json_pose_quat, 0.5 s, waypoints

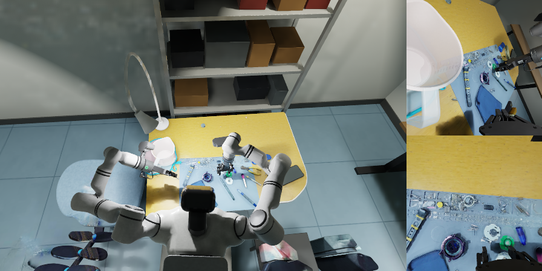R 337 -137 46, 0 0 -100, 20 -98 0, 46. L 270 123 140, 0 -76 -65, -36 -60 71, 4. Camera -152 -3 1195, 53 -1 -85, 3 -100 3
{"right": {"position": [0.337, -0.137, 0.046], "rotation": [0.000, -0.995, -0.102, 0.002], "gripper": 0.046}, "left": {"position": [0.270, 0.123, 0.140], "rotation": [0.414, 0.892, -0.165, 0.075], "gripper": 0.004}}

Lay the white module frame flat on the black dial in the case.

{"right": {"position": [0.368, -0.128, 0.033], "rotation": [0.002, -0.995, -0.102, 0.001], "gripper": 0.047}, "left": {"rotation": [0.414, 0.892, -0.166, 0.075], "gripper": 0.003}}
